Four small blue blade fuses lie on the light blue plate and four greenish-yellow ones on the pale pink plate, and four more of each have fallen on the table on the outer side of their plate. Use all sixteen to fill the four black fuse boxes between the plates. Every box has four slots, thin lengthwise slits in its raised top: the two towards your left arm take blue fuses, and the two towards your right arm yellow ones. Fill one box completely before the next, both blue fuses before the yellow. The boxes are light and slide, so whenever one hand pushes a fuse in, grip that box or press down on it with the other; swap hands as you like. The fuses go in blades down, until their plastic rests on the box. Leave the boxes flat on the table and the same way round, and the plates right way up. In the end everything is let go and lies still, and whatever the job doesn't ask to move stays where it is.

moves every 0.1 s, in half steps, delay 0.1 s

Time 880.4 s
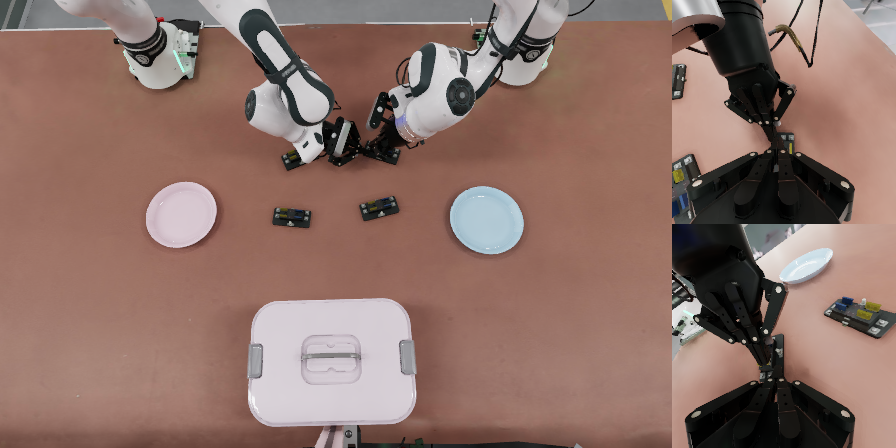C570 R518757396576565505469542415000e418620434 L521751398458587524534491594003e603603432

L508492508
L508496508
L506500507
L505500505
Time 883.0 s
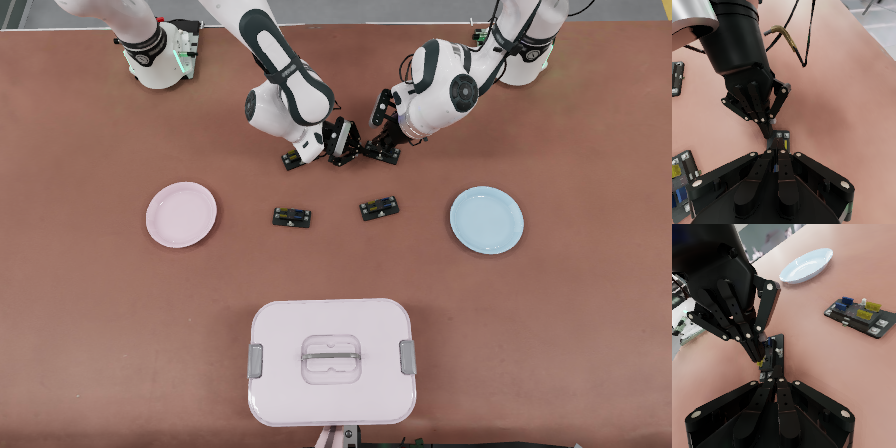C570 R518757396576565505469542415000e418620434 L523750400458588524534490594003e604602434

R500504502 L493518495
R500504502 L493518495
R500504502 L493520495
R500504502 L493520495
R500504502 L493520495
R500504502 L490516492
R500504502 L488514490
R500504502 L487514489
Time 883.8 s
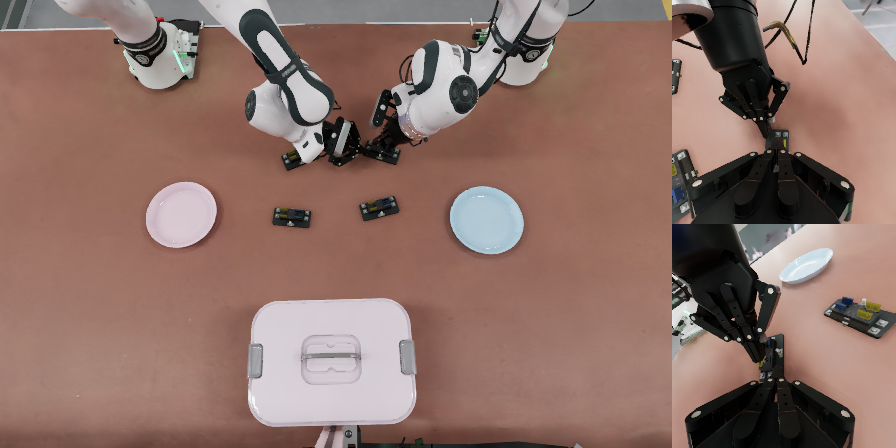C570 R518757396576565505469542415000e418620434 L523751400459588525533489594003e603602433

R500504502 L485514487
R500504502 L488514490
R500504502 L490514492
R500504502 L490516494
R500504502 L493516495
R500504502 L493518495
R500504502 L490520494
R500504502 L490520492
R500504502 L488520492
R500504502 L488518492
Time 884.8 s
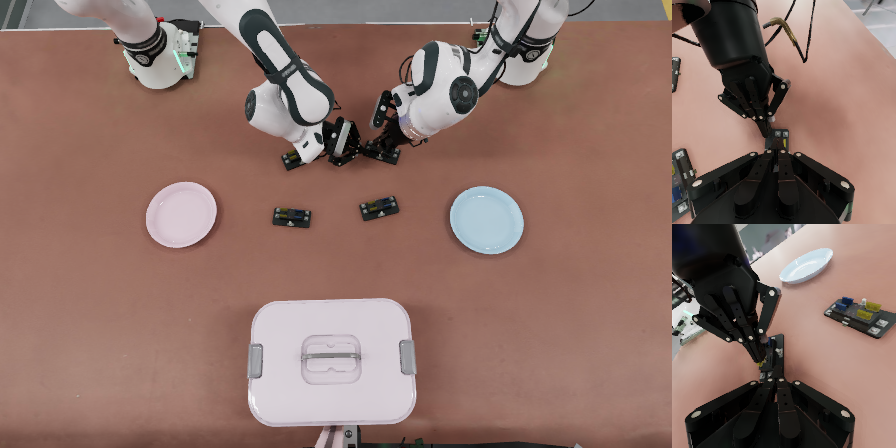C570 R518757396576565505469542415000e418620434 L524752400459588525533489594003e603602433

R500504502 L488516490
R500504502 L488516492
R500504502 L488516492
R500504502 L488516492
R500504502 L488516492
R500504502 L488516492
R500504502 L488516492
R500504502 L488516492
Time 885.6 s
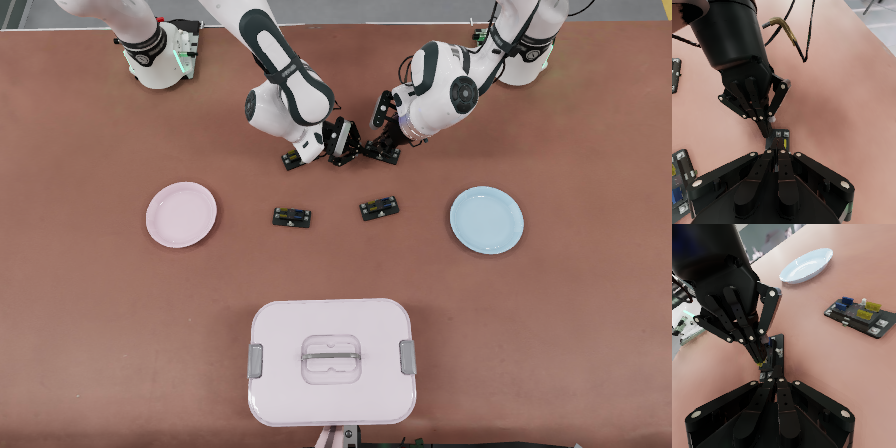C570 R518757396576565505469542415000e418620434 L523752400458588524534491594003e603603433

R500504502 L492516494
R500504502 L495516495
R500504502 L497516497
R500504502 L498516498
